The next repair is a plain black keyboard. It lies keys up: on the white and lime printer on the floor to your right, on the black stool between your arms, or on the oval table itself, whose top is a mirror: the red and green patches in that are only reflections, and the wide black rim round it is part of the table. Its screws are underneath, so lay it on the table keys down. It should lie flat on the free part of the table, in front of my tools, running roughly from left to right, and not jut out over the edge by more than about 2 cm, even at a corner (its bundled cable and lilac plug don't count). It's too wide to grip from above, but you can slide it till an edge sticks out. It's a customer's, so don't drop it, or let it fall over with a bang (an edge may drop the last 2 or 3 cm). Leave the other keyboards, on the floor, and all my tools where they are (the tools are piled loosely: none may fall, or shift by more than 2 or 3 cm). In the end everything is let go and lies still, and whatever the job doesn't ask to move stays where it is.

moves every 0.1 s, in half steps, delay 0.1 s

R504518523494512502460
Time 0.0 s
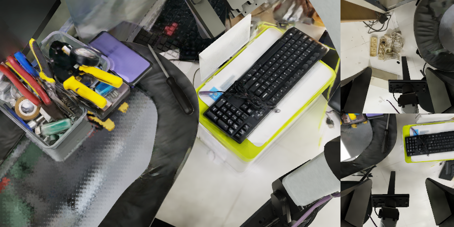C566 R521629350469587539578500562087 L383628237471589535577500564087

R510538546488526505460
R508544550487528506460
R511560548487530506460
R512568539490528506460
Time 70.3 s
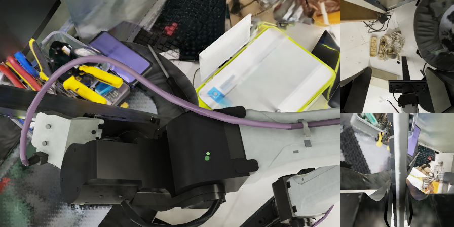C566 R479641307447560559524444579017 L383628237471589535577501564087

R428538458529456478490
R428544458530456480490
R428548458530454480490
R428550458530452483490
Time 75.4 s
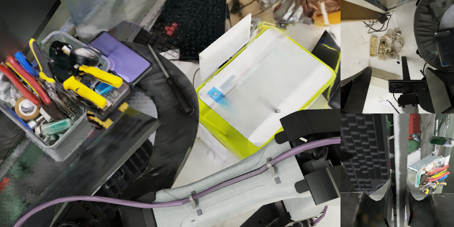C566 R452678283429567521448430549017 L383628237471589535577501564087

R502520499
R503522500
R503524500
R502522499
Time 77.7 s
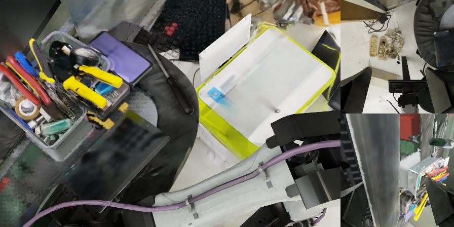C566 R452681283427565522450427547087 L383628237471589535577501564087

R515552490494500492500
R515552493494502492500
R518542490495502494500
R519532489493502495500
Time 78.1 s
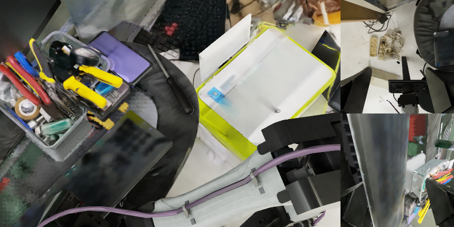C566 R453685282427566521448428546087 L383628237471589535577501564087

R524524485493502495500
R530522480493504495500
R539520472494502492500
R545518467492502494500
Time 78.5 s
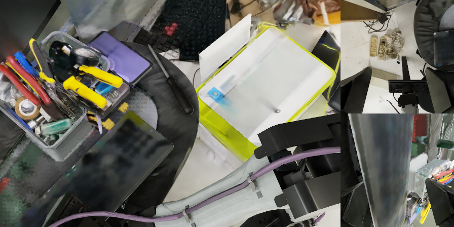C566 R454687280427565521449427546087 L383628237471589535577501564087

R550510466492504494500
R555500467492504494500
R548460486489512493500
R543428508488518492500
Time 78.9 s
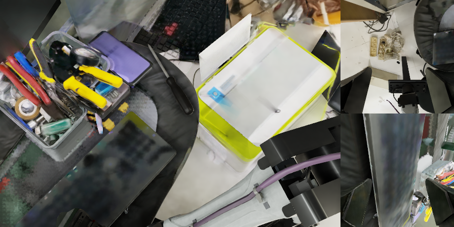C566 R458688274427565520448428545088 L383628237471589535577501564087

R534408550484528490500
R531412578480536485500
R547450599479538475500
R558482595479534468500
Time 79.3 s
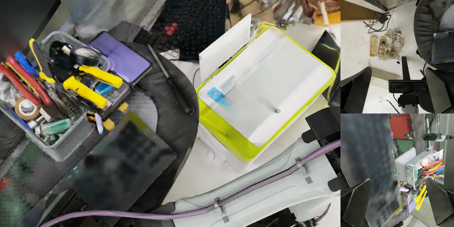C566 R455669281425561526460427556088 L383628237471589535577501564087

R564500574477526467500
R564498564474524469500
R563490562473524473500
R561488561471526478500
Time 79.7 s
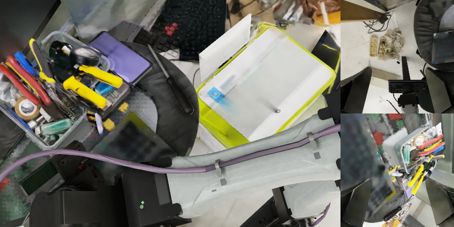C566 R458663297434566535466432565088 L383628237471589535577501564087

R567488558470526480500
R572490555469526482500
R571492547469524482500
R563498525472516482500
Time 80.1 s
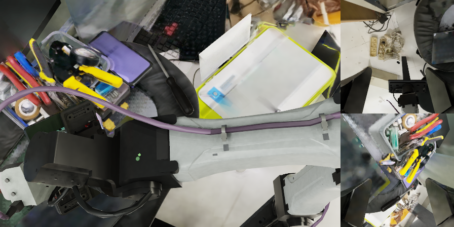C566 R461658311440570540476437574088 L383628237471589535577501564087

R561502514473514483500
R559508505473512483500
R559508508473512486500
R556506505474512488500
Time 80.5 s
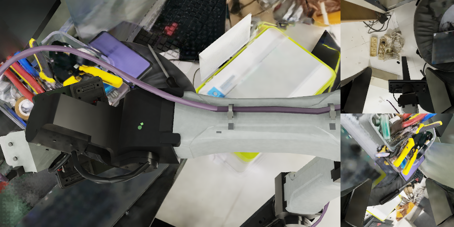C566 R465655318445572541482441579088 L383628237471589535577501564087

R553506498475510489500
R548506491475508489500
R545506488475506489500
R544506490477506491500
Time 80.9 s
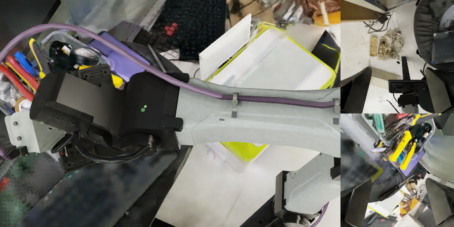C566 R467654322447574542485443581088 L383628237471589535577501564087

R546506490477508491500
R545508488478506490500
R543508482478506490500
R539510478478504490500
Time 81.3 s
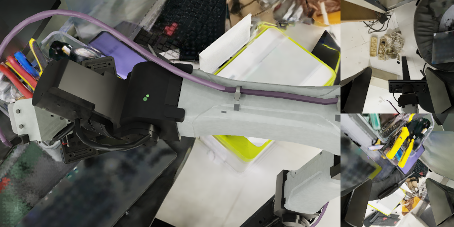C566 R468653324448574543488444582088 L383628237471589535577501564087

R536512475478502490500
R536514475479502491500
R536514475479502491500
R536514475481502490500
